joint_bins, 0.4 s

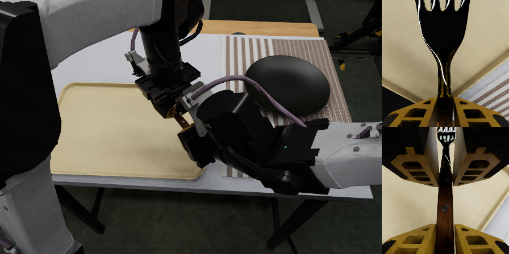R joints 63 108 63 8 17 12, 268 118 93, 60 55 -58, 68 -74 0, 15. L joints -25 108 90 -74 5 -66, 311 156 103, -7 -5 -100, 67 -74 -1, 12. Camera -30 90 546, 56 5 -83, 6 -100 -2

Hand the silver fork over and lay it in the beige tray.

128 129 129 127 129 128 118 128 126 127 128 130 128 0
